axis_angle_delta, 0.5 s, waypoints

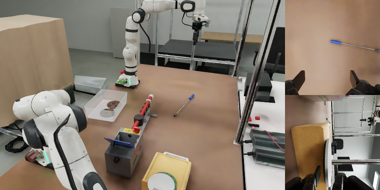R 614 -614 90, 18 98 -4, 1 4 100, 34. L 584 517 483, 1 1 -100, -2 -100 -1, 90. Camera 767 -1175 890, -31 83 -47, 94 35 0

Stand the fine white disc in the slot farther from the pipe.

right position: -0.1 -0.1 -0.1; rotation: 0.48 0.33 -0.81 0.6; gripper: 0.0
